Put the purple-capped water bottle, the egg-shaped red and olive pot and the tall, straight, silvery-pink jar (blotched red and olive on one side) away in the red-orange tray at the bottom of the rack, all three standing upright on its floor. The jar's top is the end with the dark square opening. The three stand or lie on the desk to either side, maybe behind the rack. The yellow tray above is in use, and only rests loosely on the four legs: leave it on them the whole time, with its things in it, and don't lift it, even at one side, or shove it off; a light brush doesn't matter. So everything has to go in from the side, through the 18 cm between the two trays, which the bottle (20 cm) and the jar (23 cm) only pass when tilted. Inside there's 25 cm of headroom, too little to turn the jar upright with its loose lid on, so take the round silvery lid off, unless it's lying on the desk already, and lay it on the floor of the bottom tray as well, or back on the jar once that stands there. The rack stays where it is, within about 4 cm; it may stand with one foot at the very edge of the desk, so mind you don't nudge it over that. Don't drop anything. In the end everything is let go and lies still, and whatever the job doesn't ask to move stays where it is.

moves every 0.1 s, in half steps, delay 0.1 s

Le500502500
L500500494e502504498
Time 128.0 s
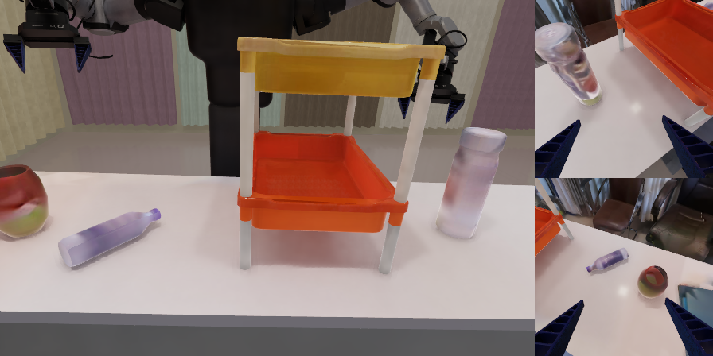C524 R380521439534562429410500457104e360485552 L609546466462556426412503547104e599456544

L501502488500500502500e504510496
L503504484e506516494
L503504478500502504500e507520492
L504502472e509522489
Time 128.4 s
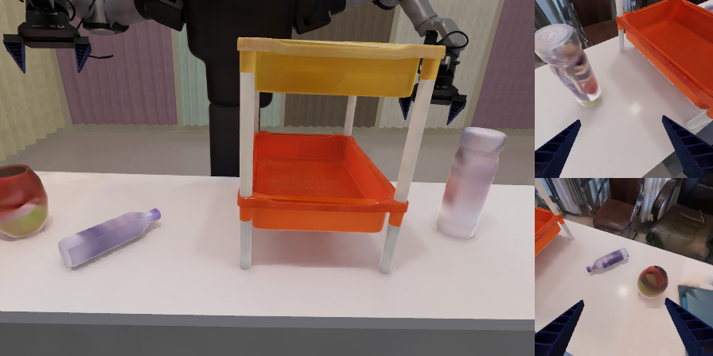C524 R380521439534562429410500457104e360485552 L609547464461556426412501547104e600458543

L504500466502502504500e509522487
L504502462e509524483
L507498458500502502500e507524478
L509498456502502502500e508524476
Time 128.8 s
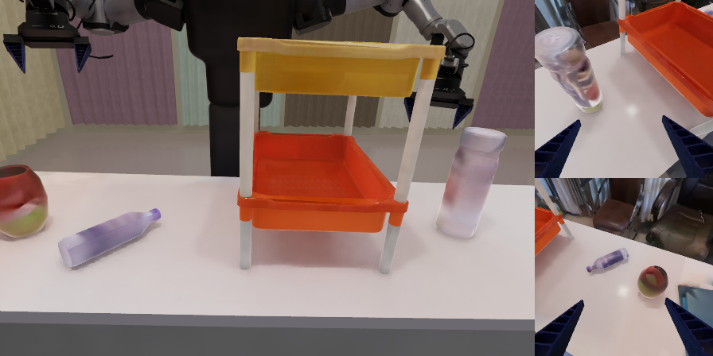C524 R380521439534562429410500457104e360485552 L610547457459555428412498548104e601463540

L511494451e508524472
L511488447502500500500e506520470
L513486447e504516468
L517482447502500498500e504514466
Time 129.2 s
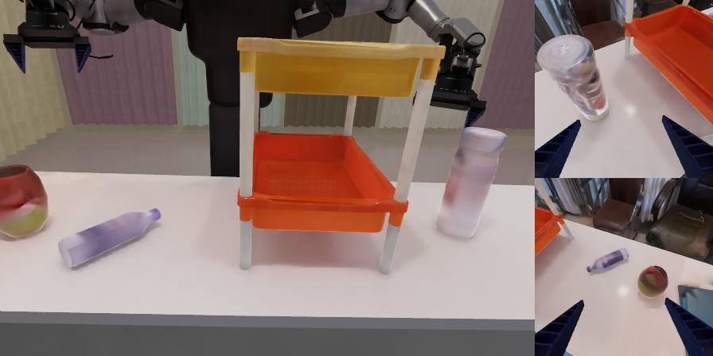C524 R380521439534562429410500457104e360485552 L612546447458556429413496548104e603467535

L519480449504498496500e502510468
L521474447502498494500e502504470
L523470449500496494500e500502470
L523468455500494496500e500500474
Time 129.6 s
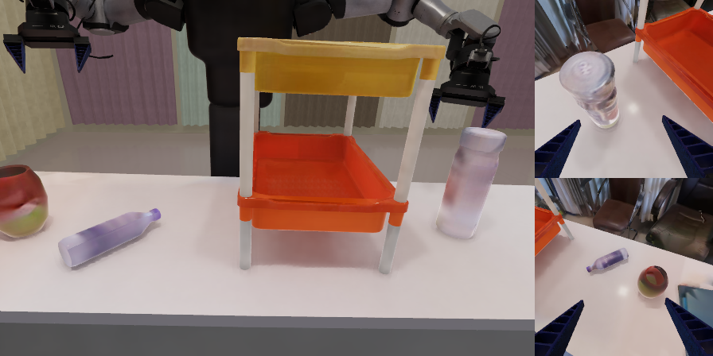C524 R380521439534562429410500457104e360485552 L617541436461559430412497547104e603469528

L523470461500494496500e500498476
L522470465500496496500e498498476
L522472471500496496500e499498480
L520476475500496496500e499496486
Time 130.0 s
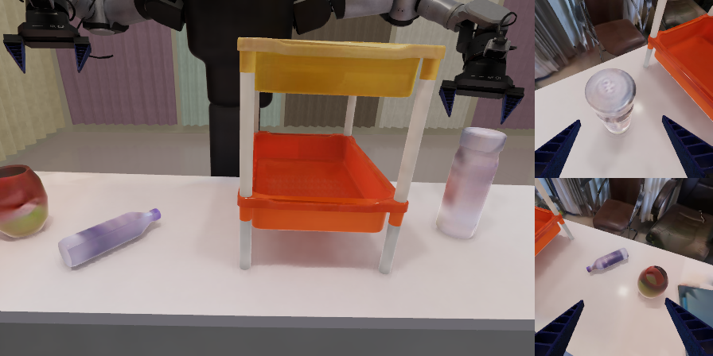C524 R380521439534562429410500457104e360485552 L621536430464561429410498544104e603469524

L513482483500496496500e499496492
L507488490e498496496
L502494496e500498498
hold
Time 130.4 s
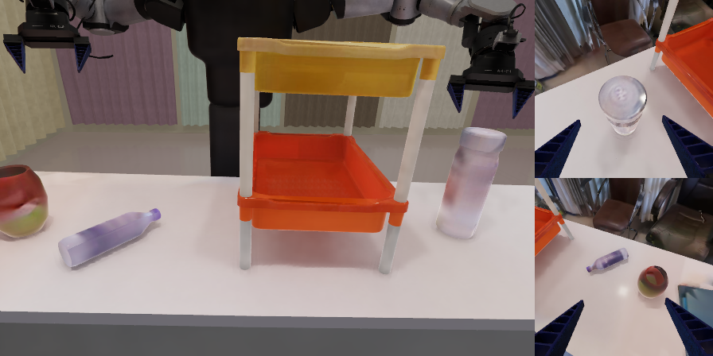C524 R380521439534562429410500457104e360485552 L623533427467561428409500542104e603468522

hold
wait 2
L495506492
L491514483
L485518479
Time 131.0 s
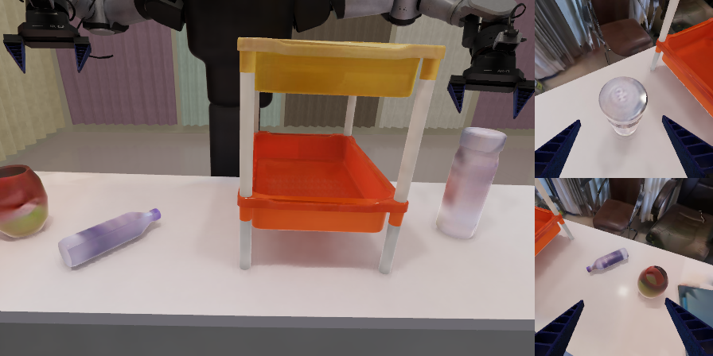C524 R380521439534562429410500457104e360485552 L622534425468562428409501542104e603469522

L489512487
L491512485
L491518481
L491516481
